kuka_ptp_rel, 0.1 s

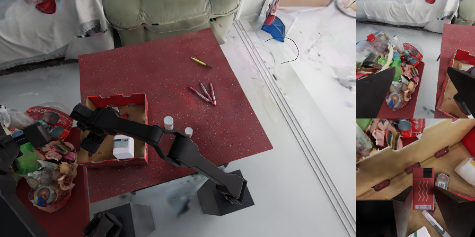R joints 51 138 121 -45 2 2, 370 219 57, 32 35 -88, 74 -67 1, 30. L joints 32 69 76 -48 10 15, 304 384 286, 72 24 -65, 25 -97 -8, 86. Camera -8 -15 802, 42 -12 -90, -28 -96 -1

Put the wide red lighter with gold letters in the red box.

R: PTP_REL {A1 -0.04, A2 0.47, A3 -0.41, A4 0.45, A5 -0.05, A6 -0.10}
R: GRIP(50.5)
